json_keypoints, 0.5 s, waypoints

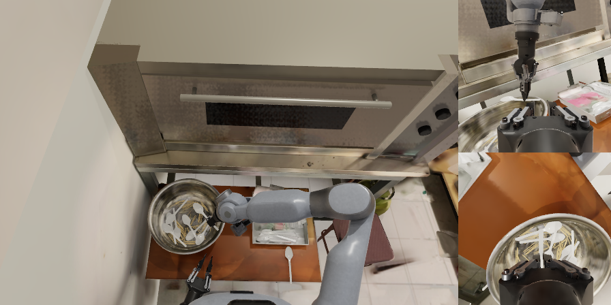R 396 105 160, 12 30 -95, -70 70 14, 6. L 247 103 191, 94 -32 -10, -33 -91 -25, 24. Camera 59 50 1316, 50 -1 -87, 1 -100 2
{"right": {"points": [381.5, 68.5, 273.7, 404.9, 95.8, 158.5, 386.4, 114.2, 162.1]}, "left": {"points": [133.7, 141.4, 203.1, 239.5, 83.4, 185.2, 254.1, 123.0, 196.1]}}

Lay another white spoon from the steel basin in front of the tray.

{"right": {"points": [379.1, 47.4, 280.6, 401.2, 74.1, 165.3, 393.5, 92.1, 169.8]}, "left": {"points": [133.7, 141.5, 203.1, 239.3, 82.9, 185.1, 254.3, 123.5, 196.3]}}
